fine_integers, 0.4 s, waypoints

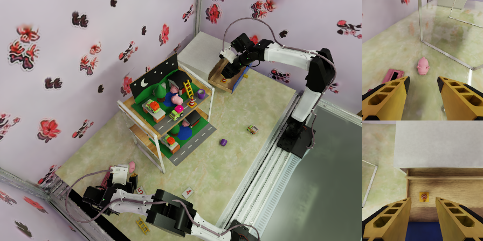R 418 -339 156, 52 3 -85, 7 -100 0, 43. L 493 330 57, 39 -72 -57, -88 -48 0, 53. Camera 119 448 1024, 31 -42 -86, -81 -59 0
41843,-33852,15642,-30046,-1002,-8480,4266,49313,32999,5724,20909,-12422,10864,5349

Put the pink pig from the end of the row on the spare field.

41838,-33848,15631,-30047,-1003,-8468,4264,51484,29815,2505,20910,-12480,11077,5378
